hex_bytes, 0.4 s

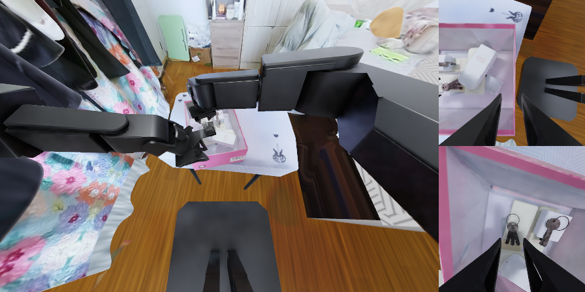R -65 400 353, -6 99 12, 91 0 42, 37. L -47 358 172, 55 83 11, 20 0 -98, 34. Base. Camera 472, 0 87 49, 100 0 0

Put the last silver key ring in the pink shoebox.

8528183F880D8057F09F98F98225AA80D7EE7FBA4F800800800
